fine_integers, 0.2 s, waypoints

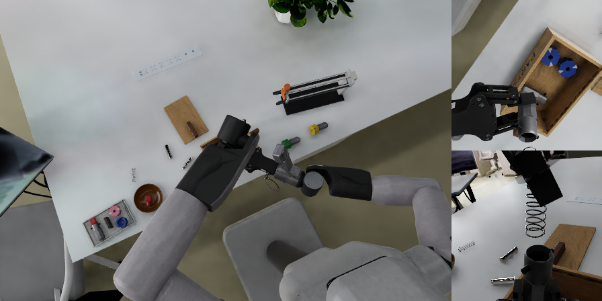R 449 46 156, 75 64 -18, 60 -76 -23, 25. L 465 31 259, 17 -23 -96, 78 63 -1, 14. Camera 283 172 1120, 20 -9 -98, -41 -91 0
44873,4595,15613,-19871,-4774,-15193,2498,46535,3126,25934,12349,25986,-1947,1420

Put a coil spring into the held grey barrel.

44868,4613,15618,-19861,-4773,-15188,1162,46552,3025,25711,12376,25957,-1889,8
